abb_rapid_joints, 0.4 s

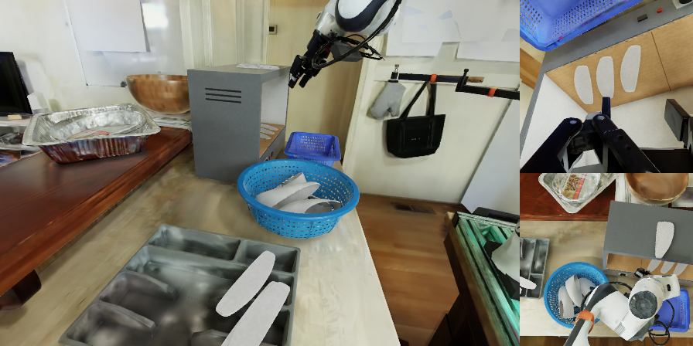R joints -19 3 -2 -119 5 153 -4, 637 -238 300, 48 -15 -86, 34 94 3, 52. Camera 403 608 401, 35 -83 -44, -92 -40 4
MoveAbsJ [-18.5,2.6,-2.4,-119.2,4.7,152.6,-3.9], vmax, fine, tool0;
g_MoveTo 51.8;

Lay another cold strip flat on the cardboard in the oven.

MoveAbsJ [-19.3,5.9,-3.5,-101.5,14.0,141.1,-14.2], vmax, fine, tool0;
g_MoveTo 51.3;
